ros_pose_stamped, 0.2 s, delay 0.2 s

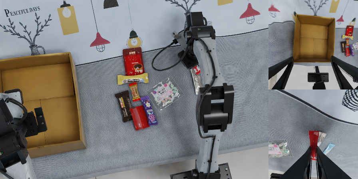R 416 -285 46, -3 -1 -100, 39 -92 0, 13. L 277 285 299, 46 2 -89, 3 -100 -1, 98. Camera 32 3 1419, 23 -4 -97, -19 -98 0
right_pose: {position: {x: 0.4163, y: -0.2851, z: 0.0456}, orientation: {x: 0.980, y: 0.198, z: -0.018, w: 0.004}}
right_gripper: {position: 0.0130}
left_pose: {position: {x: 0.2769, y: 0.2848, z: 0.2995}, orientation: {x: -0.971, y: -0.012, z: -0.238, w: 0.010}}
left_gripper: {position: 0.0982}

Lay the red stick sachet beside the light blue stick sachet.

right_pose: {position: {x: 0.3978, y: -0.3392, z: 0.0685}, orientation: {x: 0.993, y: 0.115, z: -0.005, w: 0.002}}
right_gripper: {position: 0.0104}
left_pose: {position: {x: 0.2768, y: 0.2847, z: 0.2996}, orientation: {x: -0.971, y: -0.012, z: -0.238, w: 0.010}}
